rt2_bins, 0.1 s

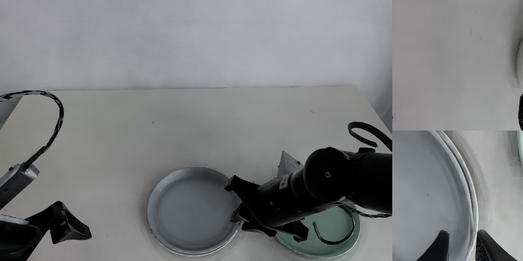R 249 -69 55, 19 44 -88, -36 -80 -48, 21. L 181 212 81, 25 -41 -88, 45 -75 48, 93. Camera 17 -1 509, 70 2 -71, 2 -100 -1

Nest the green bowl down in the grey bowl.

0 126 119 133 128 129 125 173 128 128 128 128 128 128 0
